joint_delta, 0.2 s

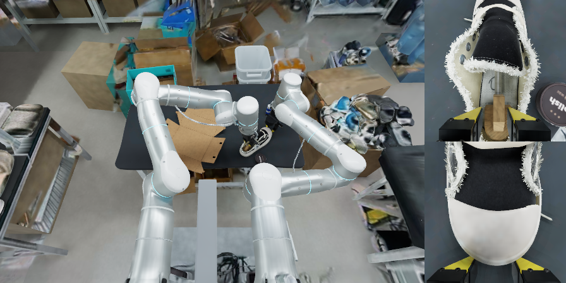R joints 5 82 -7 113 -90 3 -9, 753 -382 26, -9 11 -99, 75 66 0, 37. L joints 134 29 -21 107 84 32 -126, 605 -213 90, 12 -13 -98, -74 -67 0, 27. Camera -117 -18 1266, 53 2 -85, 0 -100 -2

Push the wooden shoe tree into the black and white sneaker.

R500500500500500500500499 L491516491509491488506501
